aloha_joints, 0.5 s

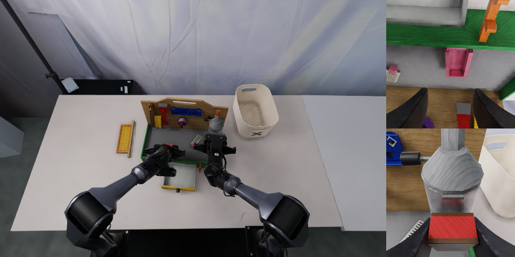R joints 47 98 -53 96 -43 -64, 383 -117 183, 86 -12 -50, -13 -99 1, 40. L joints -39 102 -60 37 29 116, 365 84 121, 58 -8 -81, 9 100 -3, 50. Camera -7 -1 988, 48 -3 -88, -2 -100 2
[-0.681, 1.776, -1.046, 0.651, 0.500, 2.023, 0.50, 0.815, 1.712, -0.918, 1.673, -0.748, -1.117, 0.40]

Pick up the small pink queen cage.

[-0.675, 1.803, -1.038, 0.680, 0.503, 2.006, 0.52, 0.773, 1.741, -0.966, 1.637, -0.695, -1.127, 0.00]
